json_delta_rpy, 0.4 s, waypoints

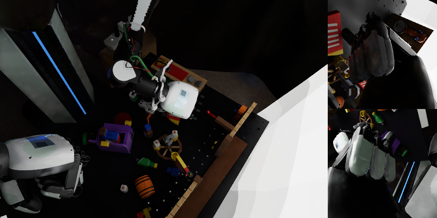R 428 -282 214, -12 -14 -98, -30 -94 17, 62, tips 37 114 71, 39 29 79, 24 75 5, 40 72 -8, 55 71 -20. L 456 79 34, -4 -3 -100, 94 34 -5, 42, tips 17 -106 82, 17 -37 84, 14 -73 18, 31 -74 7, 48 -74 -3. Camera 628 -214 665, -28 38 -88, 80 59 0

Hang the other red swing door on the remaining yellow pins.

{"right": {"position": {"x": 3.0, "y": 38.0, "z": 5.7}, "rotation": {"roll": 5.5, "pitch": 2.2, "yaw": 1.5}, "grip": 0.62, "thumb": {"thumb_x": 0.1, "thumb_y": -0.6, "thumb_z": 0.0}, "index": {"index_x": 0.1, "index_y": 0.5, "index_z": -0.1}}, "left": {"position": {"x": -3.4, "y": -8.8, "z": 20.1}, "rotation": {"roll": -6.9, "pitch": 0.3, "yaw": -0.7}, "grip": 0.00, "thumb": {"thumb_x": 0.0, "thumb_y": -0.2, "thumb_z": 0.0}}}
